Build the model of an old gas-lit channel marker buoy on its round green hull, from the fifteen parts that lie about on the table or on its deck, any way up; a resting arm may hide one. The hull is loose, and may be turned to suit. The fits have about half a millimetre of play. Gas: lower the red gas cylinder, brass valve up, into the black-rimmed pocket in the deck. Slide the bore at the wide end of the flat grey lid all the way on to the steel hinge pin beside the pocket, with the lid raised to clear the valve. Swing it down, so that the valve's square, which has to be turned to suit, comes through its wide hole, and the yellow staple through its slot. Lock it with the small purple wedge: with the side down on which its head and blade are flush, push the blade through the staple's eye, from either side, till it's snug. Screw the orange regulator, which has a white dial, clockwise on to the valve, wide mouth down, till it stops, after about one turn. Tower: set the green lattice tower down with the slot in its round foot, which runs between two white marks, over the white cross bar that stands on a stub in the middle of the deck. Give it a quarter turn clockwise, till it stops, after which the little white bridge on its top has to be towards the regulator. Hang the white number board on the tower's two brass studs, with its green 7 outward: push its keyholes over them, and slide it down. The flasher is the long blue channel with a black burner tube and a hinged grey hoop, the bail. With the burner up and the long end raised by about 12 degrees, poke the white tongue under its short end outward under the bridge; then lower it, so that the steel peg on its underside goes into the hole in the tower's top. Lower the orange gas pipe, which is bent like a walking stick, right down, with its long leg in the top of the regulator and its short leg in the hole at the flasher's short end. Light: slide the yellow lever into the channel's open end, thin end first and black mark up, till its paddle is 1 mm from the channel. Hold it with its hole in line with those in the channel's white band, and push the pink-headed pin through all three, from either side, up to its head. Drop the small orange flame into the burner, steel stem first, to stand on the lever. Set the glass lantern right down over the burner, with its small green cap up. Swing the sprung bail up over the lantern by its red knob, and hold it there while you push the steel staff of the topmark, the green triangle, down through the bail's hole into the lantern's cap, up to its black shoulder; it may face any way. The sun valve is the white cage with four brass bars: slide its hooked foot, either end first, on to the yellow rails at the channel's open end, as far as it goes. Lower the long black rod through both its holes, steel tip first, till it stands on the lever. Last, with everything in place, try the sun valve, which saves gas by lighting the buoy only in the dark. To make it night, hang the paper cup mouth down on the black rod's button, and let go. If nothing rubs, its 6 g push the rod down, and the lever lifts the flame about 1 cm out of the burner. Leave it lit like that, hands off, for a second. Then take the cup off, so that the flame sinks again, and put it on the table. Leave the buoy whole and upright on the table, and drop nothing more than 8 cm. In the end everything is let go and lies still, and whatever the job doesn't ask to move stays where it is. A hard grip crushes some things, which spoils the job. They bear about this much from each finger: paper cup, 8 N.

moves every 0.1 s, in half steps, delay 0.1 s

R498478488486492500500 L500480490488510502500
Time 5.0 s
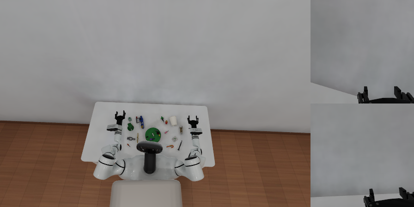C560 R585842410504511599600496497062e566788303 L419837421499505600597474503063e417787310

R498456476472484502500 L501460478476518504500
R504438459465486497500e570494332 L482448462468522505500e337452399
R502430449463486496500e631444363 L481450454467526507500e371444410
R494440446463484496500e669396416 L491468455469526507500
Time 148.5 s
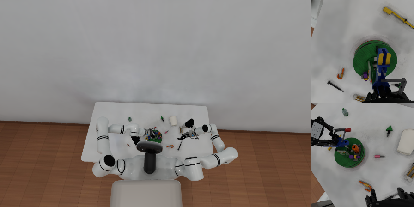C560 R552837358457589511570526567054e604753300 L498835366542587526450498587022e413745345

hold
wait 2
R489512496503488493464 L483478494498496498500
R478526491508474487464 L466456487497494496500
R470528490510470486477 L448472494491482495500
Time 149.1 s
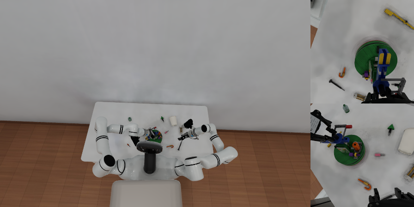C560 R551839357460591510566522572033e604753301 L497832364543586525449500586022e410743344

R471528492510470486494 L437498499483472494500
R471528492508468485500 L437508499479470493500
R469528493508468485500 L441506499480470491500
R469528493508468487500 L441506499481470493500
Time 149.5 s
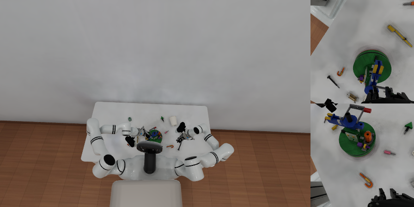C560 R546846355469595507550510586018e601756306 L485831364543587523434513574022e399740340

R468528491506468487500 L441508497479470493500e458482474
R469528493506468485500 L443506500481470493500
R469528493504468485500 L439508501481470493500
R468528491504466487500 L439508499479468493500
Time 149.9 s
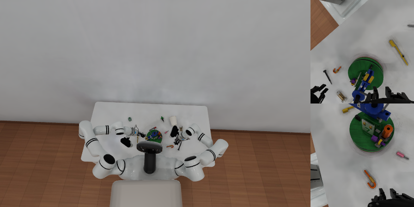C560 R541852353478598505529502596018e596759313 L474832363544588519422527556022e390737334

R471528492504466487500 L439508501479468495500
R470530490502468486500 L441506501481470495500
R471530492500468486500e454526531 L441506501481468495500
R470528490500466488500e452526528 L441508499479468495500
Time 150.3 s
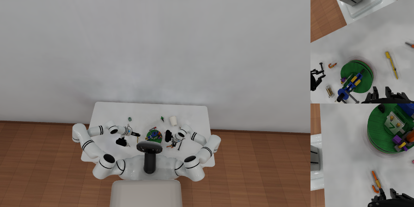C560 R536858351488599502505498600018e589762320 L462834362544589515413537533022e384735328

R470530486498468488500 L443508499479470495500
R481518493499482492500 L463506497488482498500
R481516497501484494500 L467506497490484498500
R487520494498480490500 L467504497487482496500
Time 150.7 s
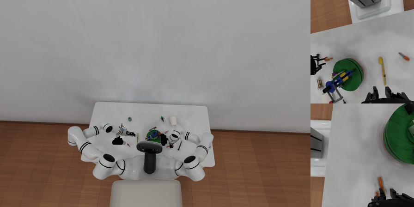C560 R531863349495600501486499599018e580765325 L453835362544589513411543513022e380734323

R483518493499480492500 L461506496486480498500
R488510498499488496500 L479504495492488499500
R496504499 L484504498494492501500
L484502498494492499500
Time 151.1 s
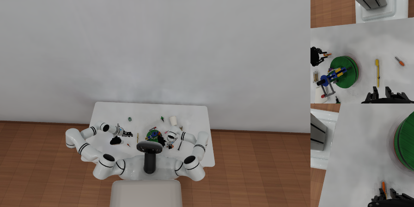C560 R529866348499600500475500597018e575767328 L447836362544589511410545500022e378734321

L482502499494490499500
L483504496494490499500
L485502496494492499500
L483502496494494499500
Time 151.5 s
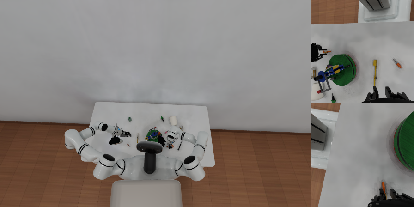C560 R529866348500600500475500597018e575767328 L444836361545589510411545493022e377734319

L484502498494494499500
L490502498496494501500
hold
hold
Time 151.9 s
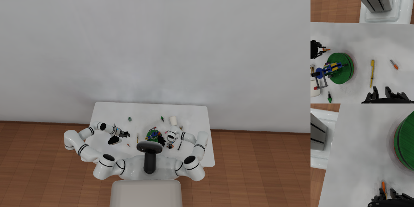C560 R529866348500600499475500597018e575767328 L442837361544589509412545488022e376734318

hold
hold
R500510500
R500520500
R500520500
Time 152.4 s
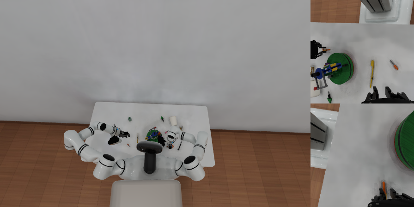C560 R529867348500600499475501597018e575767328 L442837361544589509412545488022e376734318

R500516498
R500514500
R498514500
R498514500
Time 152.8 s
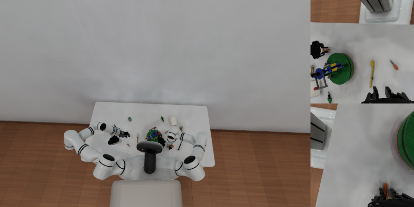C560 R529871348500600499475501597018e574769327 L442837361544589509412545488022e376734318

R498512498
R500508500
R500506500
R500502500502502500489
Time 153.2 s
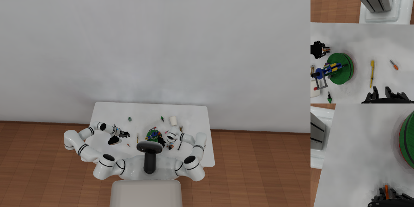C560 R529872348500600499475501597018e573770326 L442837361544589509412545488022e376734318

R500502500502502500490
R498500498500500500495
hold
hold
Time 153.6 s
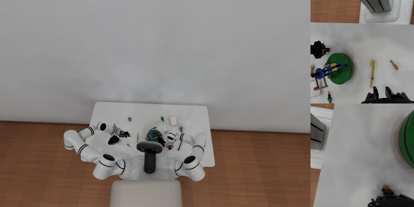C560 R529873348500600500475500597007e573770326 L442837361544589509412545488022e376734318

hold
R500500500500500500492
R500500500500500500492
R500500500500500500495
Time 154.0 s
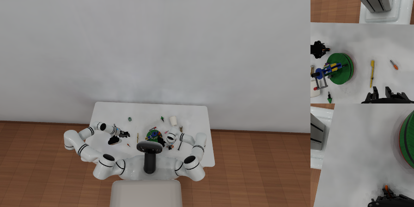C560 R529873348500600500475500597005e574770326 L442837361544589509412545488022e376734318

R500500500500500500495
R500500500500500500495
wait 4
R501470506500502502495 L507498505509512503500
R502442510501506504495 L514496510515526508500
R502454512 L511496508511518506500
R508472527503514508495 L513494508513520506500
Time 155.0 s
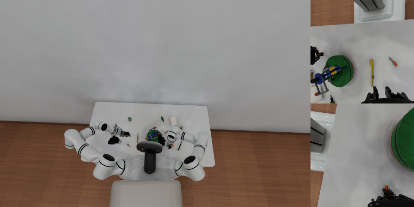C560 R529866349498600500478500598005e576767327 L443836362542590510410543499022e377733320

R505472544504528516495 L515496508518528509500
R510472553507534519495 L518494513522530511500
R512476551505534519495 L520492513522530509500
R509476549503534518495 L520492513522532509500
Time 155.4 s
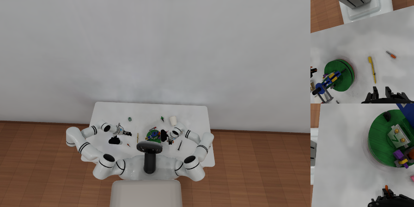C560 R529860358487599505497495600005e582765325 L446835364538591514409535522022e379732323

R506476550503534518495 L518494513520532511500
R500476551501532520495 L520494511520532511500
R499476549501532520495 L522494511520532509500
R497474549499534520495 L520494511518532509500
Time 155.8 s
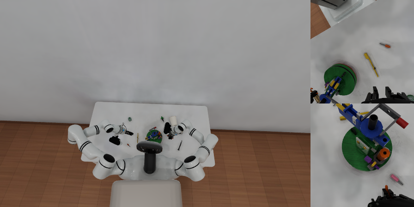C560 R529854369475596511522495598005e585764322 L449834366535592520415523547022e381731326

R493472548497532523495 L520494511518532511500
R489470548497532523495e501510492 L520494509518532511500
R485470547497532523495e497512492 L520494509516532512500
R476472540495530523495 L520496511516534512500
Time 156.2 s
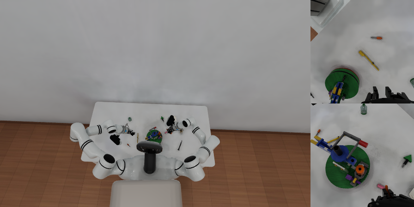C560 R527848379463591517544501590005e586764321 L453833369533591524427509568022e384730329

R474470542495530523495 L520496511516534512500
R468468543494528525495 L520494509514532512500
R462466544494528525495 L520494509514532512500
R458464543492528526495 L520494511516534512500
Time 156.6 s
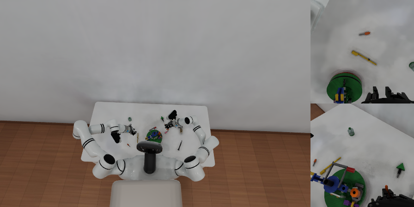C560 R521841388452585523562515577005e584766322 L456832371531591527445494583022e388729332

R454462541492526528495 L520494509516534514500
R452462542490526528495 L520494509516532512500
R449462540490524526495 L522494511516532512500
R467476525496514515495 L511498506509518507500
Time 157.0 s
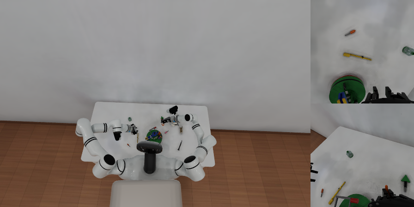C560 R512833397441576528571533562005e580767324 L460830374529591530468479592022e391729335

R467476523494512517495 L513498504509518507500e505514503
R456468531489518524495 L513498508516526510500e505516503
R465474523493514517495 L512500502511518506500
R463474522494512515495 L510498502511518506500
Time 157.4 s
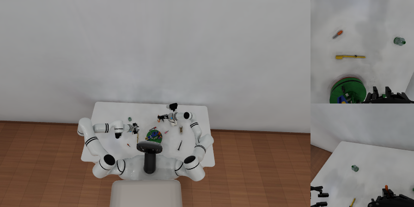C560 R505828402435569531572546552005e576767326 L463830376529589534484469594022e393730337

R454466531489518522495 L513496508515524508500
R461472524493512517495 L511498506511518506500
R463474522493512517495 L513498504511518506500
R454466531489520524495 L515496508517524507500e497522496
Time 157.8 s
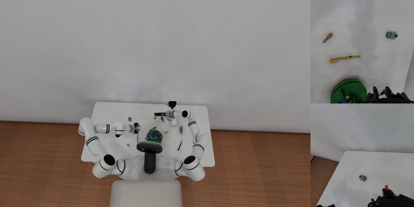C560 R497822407430563533571558541005e572768329 L465829377530587538499460592022e393731337

R461472524494514517495 L511498506513518504500e493524495
R483490507499504506495 L509502503513518504500
R496498503 L513498508519524507500
L519496507523528507500
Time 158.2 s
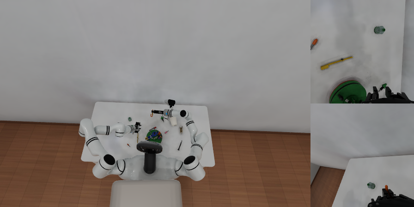C560 R491819410427558536568565533005e570768330 L467828379533584544515450585022e393734337

L517496507526528508500
L515498508526526508500
L517498507526524508500
L515498508528522508500e491550481
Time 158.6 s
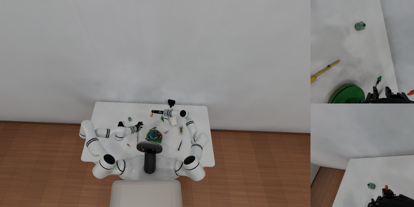C560 R491819410427557536568566533005e570768330 L471826381538577552534436569022e392739335

L517496506528520508500e490556475
L515500504528518508500
L517498506529518508500
L513498508531516507500
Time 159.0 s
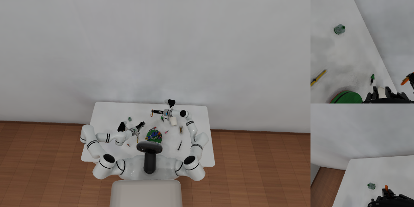C560 R491818410427557537568566533005e570768330 L475825383542566562548426547022e391749331

L513498508533514507500e493566455
L511500506533512507500e494572446
L513502504531510505500
L513500504533510505500
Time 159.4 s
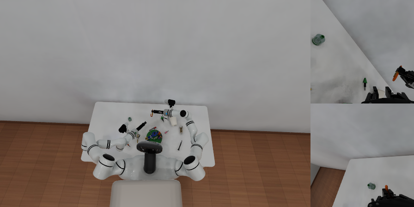C560 R491818410427557537568566533005e570768329 L477824386546552572557420521022e390761323

L515498506535510505500
L515500504533510505500e508558434
L515498504533510507500e512554433
L512502502533510507500
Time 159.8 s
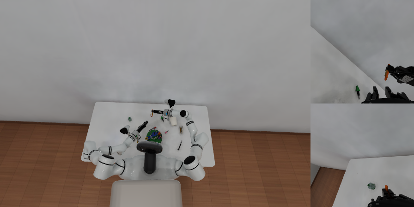C560 R491818410427557537568566533005e570768329 L480822388550533580561421495022e391772313

L515500504533510507500
L515498506535512507500
L515494508537512506500e529526490
L516494514528506508500e529524492
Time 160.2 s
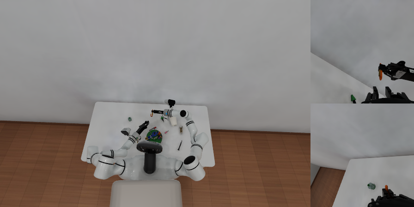C560 R491818410427557537568566533005e570769329 L483822389556515581563428470022e395778307

L516500514511502504500
L515498516506502499500
L511498517506502499500
L512498512506500501500e516512496
